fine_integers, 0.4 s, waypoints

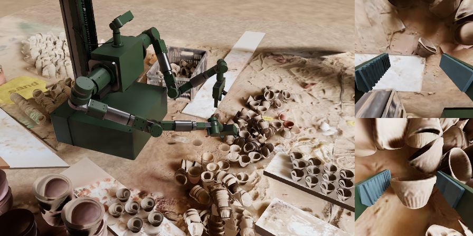R 609 174 36, 26 60 -76, 94 1 33, 77. L 475 395 128, 0 0 -100, -2 -100 0, 86. Camera 873 -1470 1294, -28 78 -56, 94 34 0
60865,17365,3600,-18251,-20651,-9709,7661,47524,39487,12787,31408,-373,4,8577

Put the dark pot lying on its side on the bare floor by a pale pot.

60949,17724,3573,-18261,-20645,-9688,1918,47425,39288,12709,31408,-373,4,8577
